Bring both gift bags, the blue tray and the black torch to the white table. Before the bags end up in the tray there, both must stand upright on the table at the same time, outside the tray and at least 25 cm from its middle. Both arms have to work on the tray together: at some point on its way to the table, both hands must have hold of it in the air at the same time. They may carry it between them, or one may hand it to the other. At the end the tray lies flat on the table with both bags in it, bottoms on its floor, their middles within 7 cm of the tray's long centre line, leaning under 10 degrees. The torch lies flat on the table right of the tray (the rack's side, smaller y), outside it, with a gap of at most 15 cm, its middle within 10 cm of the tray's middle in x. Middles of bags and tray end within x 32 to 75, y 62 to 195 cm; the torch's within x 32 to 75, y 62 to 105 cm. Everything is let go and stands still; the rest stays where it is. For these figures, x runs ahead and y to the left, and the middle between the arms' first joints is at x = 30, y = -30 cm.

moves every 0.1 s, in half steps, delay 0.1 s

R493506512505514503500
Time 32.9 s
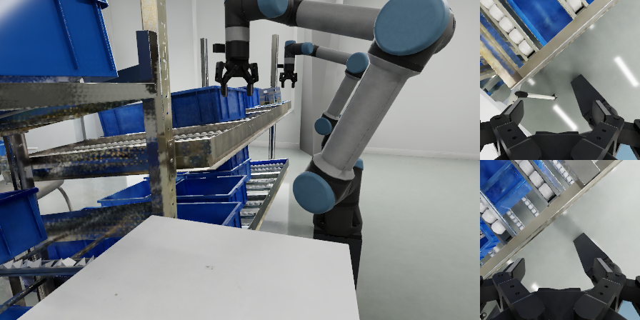C516 R579517770499600499584501555085 L499517484500600499584500554085

R485510524508528508500
R474520545516550515491
R467526558519564518491
R461532569524576521485
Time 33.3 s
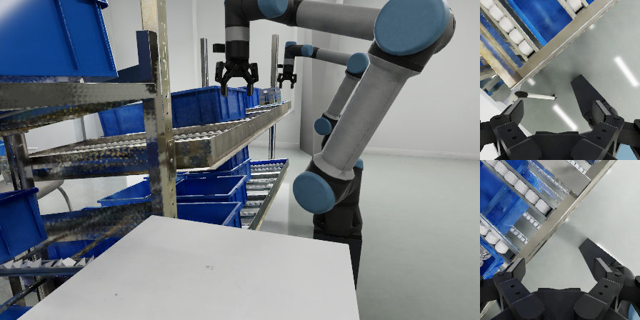C516 R576519775493600506593504537080 L499517484500600499584500554085

R460534574524580523494
R460536574526582522488
R458536574524584523494
R460536574524584521487
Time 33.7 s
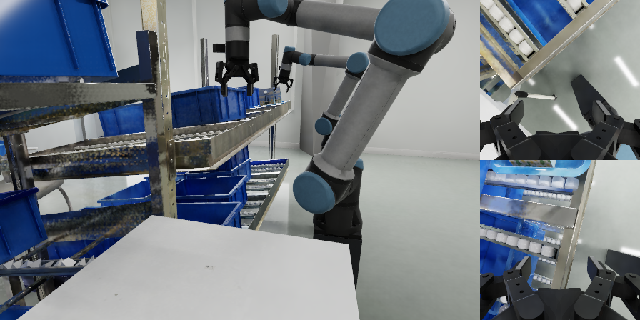C516 R568524788487595527598517489067 L499517484500600499584500554085

R460538574524582523493
R460538574526582520487
R460538572526582522493
R460536574524582523487
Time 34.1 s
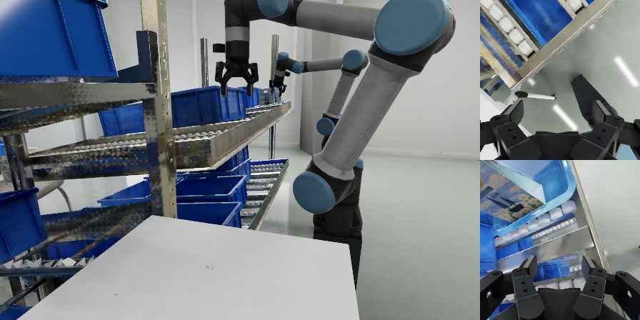C516 R561529802493588548576535446053 L499517484500600499584500554085

R462536571524582523493
R460534574526582522487
R460534572526582522493
R463532567524578521488
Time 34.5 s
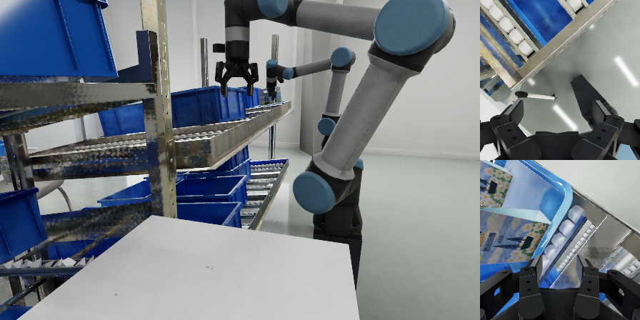C516 R553535816510579561534555423040 L499517484500600499584500554085

R466530562521572520495
R475524547518556514493
R480518536513540511500
R492510516505520505500
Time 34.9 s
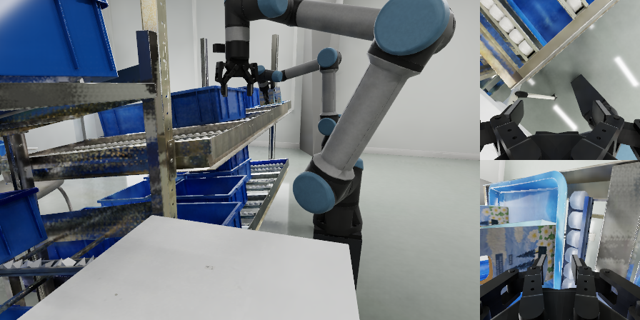C516 R548540826527573563494566425031 L499517484500600499584500554085

R496506507502508501500
R502504500
hold
R501504498
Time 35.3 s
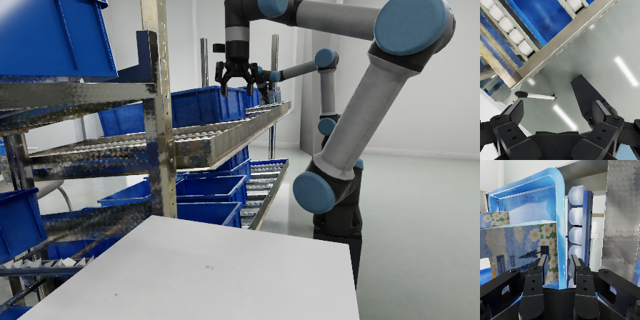C516 R547540828529572563488568427030 L499517484500600499584500554085

R501504498
R502504500
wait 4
R506514509
R513526519
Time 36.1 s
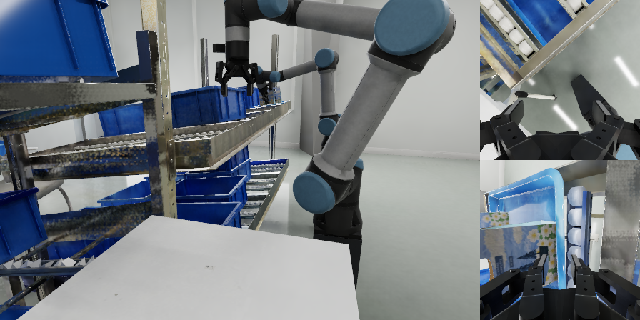C516 R547541828530572563489568427030 L499517484500600499584500554085

R517536529500498500500
R517534529
R514530523
R511524518
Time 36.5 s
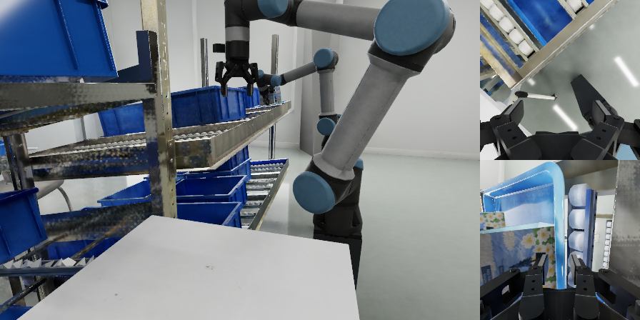C516 R550546832529572563490568427030 L499517484500600499584500554085

R508520517
R508520517
R506518517
R506518515
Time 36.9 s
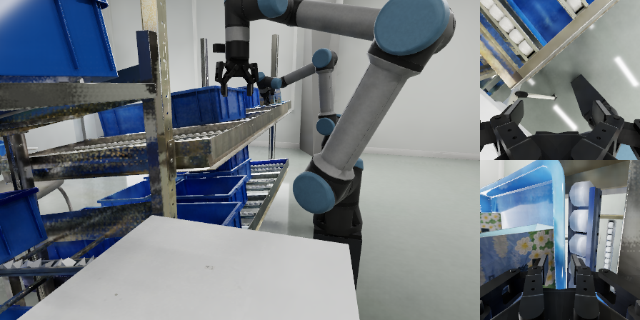C516 R551550835529572563490568427030 L499517484500600499584500554085

R504512509498500500470
R503506503498500500470
R500502502498500500472
R500500502500500500487
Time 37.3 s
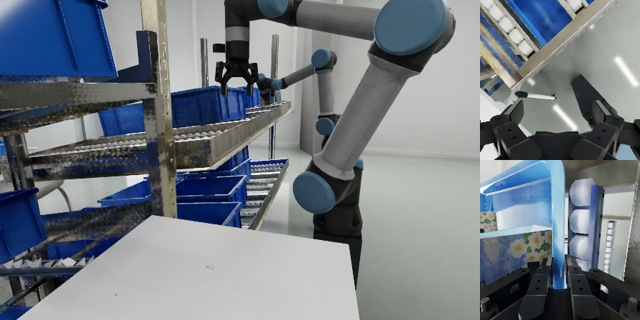C516 R552552836529572563490567427014 L499517484500600499584500554085

R500500502500500500487
R500500500500500500487
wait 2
R500484500
R502466500
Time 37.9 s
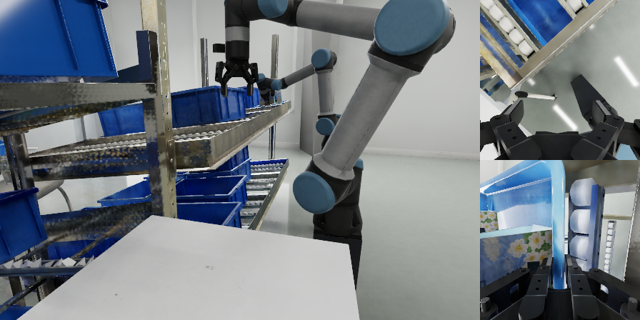C516 R552552837529572563490567427014 L499517484500600499584500554085

R503450497
R507442494
R507446494
R509452494
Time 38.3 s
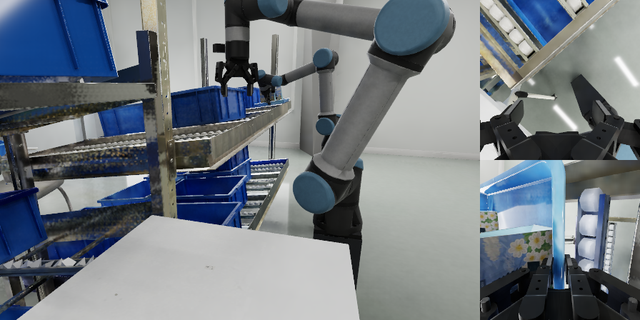C516 R553544836530572562490567427014 L499517484500600499584500554085

R503470497
R501482498
R498490500
R498492500
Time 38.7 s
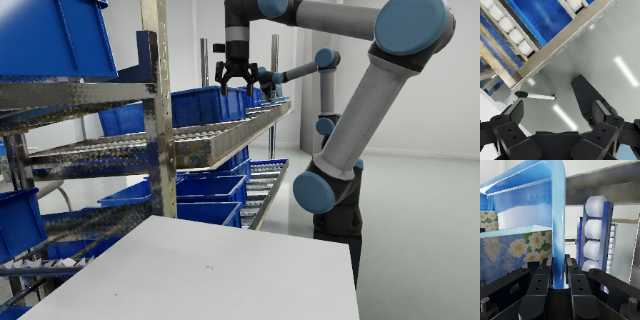C516 R554541835529572562490567427014 L499517484500600499584500554085

R498492500
R500492500
R500494500
R500496500
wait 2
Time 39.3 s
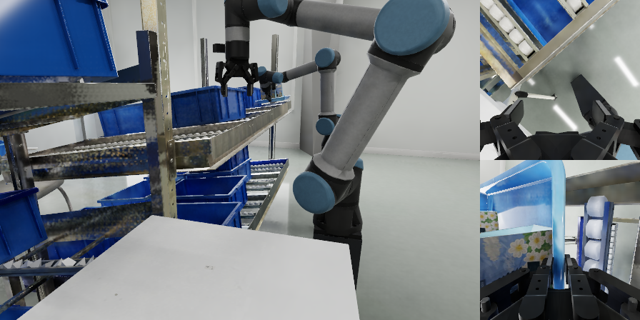C516 R554540835529572563490567427014 L499517484500600499584500554085

R509486485501498504490 L509498520501498498500
R518474473502498508490 L518496539505494497500
R532458447505496513490 L532490570509490494494
R539454433506494515490 L537488586513486493494
R551452407506490515490 L544486603514486490491
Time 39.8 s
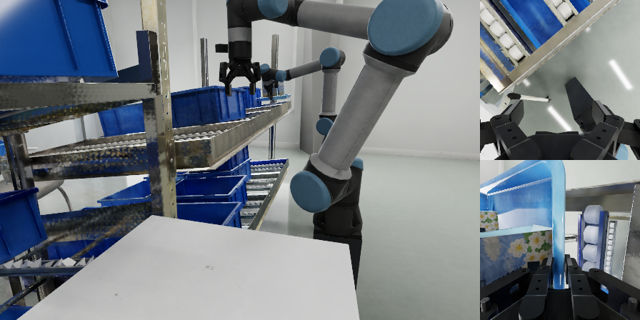C516 R558535830524573564487568428014 L502516492503600503582496558082

R554454394503488514490 L546486604516484490500
R556464377502484510490 L547484608516484490493
R553474370501482506490 L548484610516484490500
R549486364500480502490 L546484610514484490492
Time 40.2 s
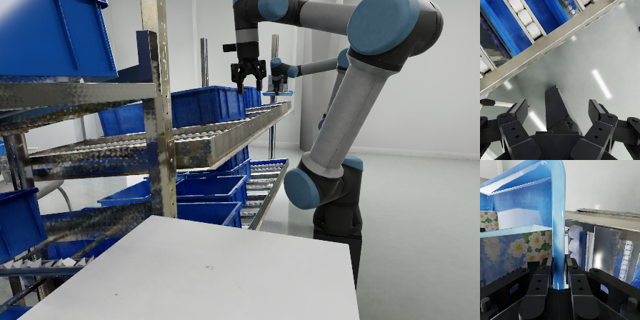C516 R567526810513572568488569429014 L511514511508599513575486565074

R547492365500480500490 L548484610514484488495
R547496365500478500490 L548482610514484488492
R547496365500478498490 L548482612516484490500
R547496365500478498490 L548482612516484490492
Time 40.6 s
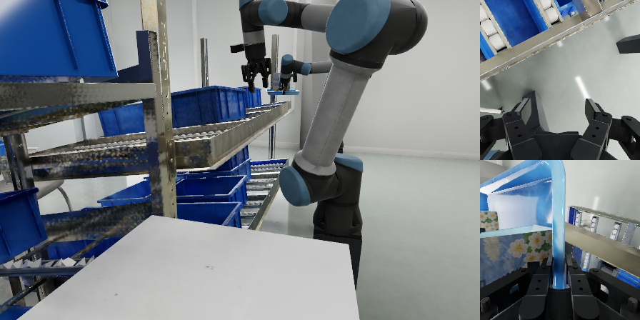C516 R575524786503572569496569428014 L519512530513597522567475570066

R548496367500478498490 L548484610516484490500
R548496367500476500490 L548484610516484488492
R548496367500476500490 L548484610516484490500
R548496367502472500490 L549484609514484488493
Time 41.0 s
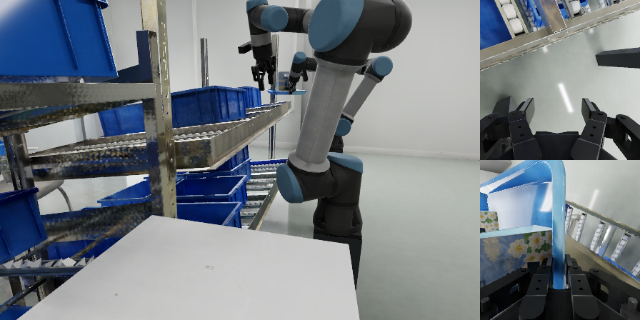C516 R584522761493573568507569428014 L528509550516593533557464573058

R548496367502468500490 L549486609514484490500
R546498369502462500490 L549484609514484488492
R543498372500460500490 L548484610516484490495
R539498383500458498490 L548484610514484488492
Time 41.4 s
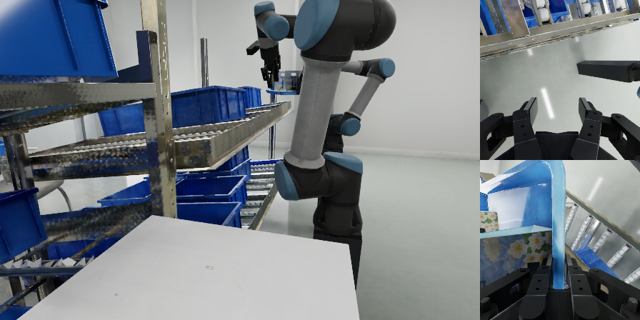C516 R592522737479572566522569431014 L536506569518588543547454575050

R537500392500458498490 L548484610516484490500
R535500399500458500490 L548484610514484488493
R535502399500458500490 L548484610516484490500
R535502399502458500490 L548486610514484490492
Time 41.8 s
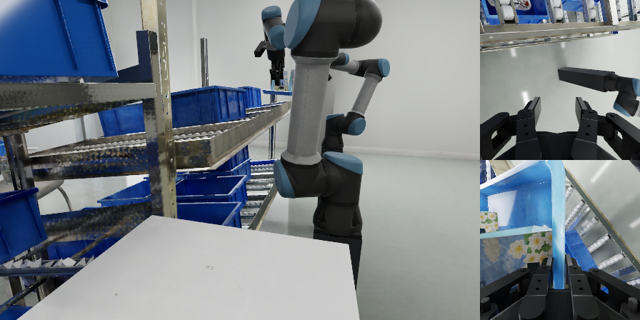C516 R599521718462572558539569439014 L545504589520583553536444575042

R535502399502458500490 L549488609514486490495
R535502399500460500490 L549494605512488491492
R533500399500460500490 L546498602510488491500
R535502399500458500490 L541504591509490494495
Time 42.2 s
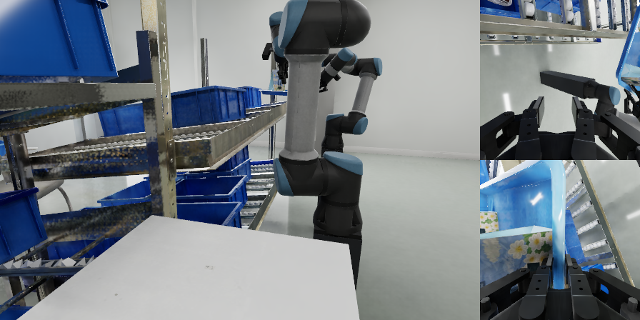C516 R606521699449572546553569451014 L553503608519577561526436573034

R535502399502458500490 L537506584507492496500
R535502401502458500490 L534512572505496497500
R534502403502460500490 L533514568
R529500415500464500490 L532516562503498497500
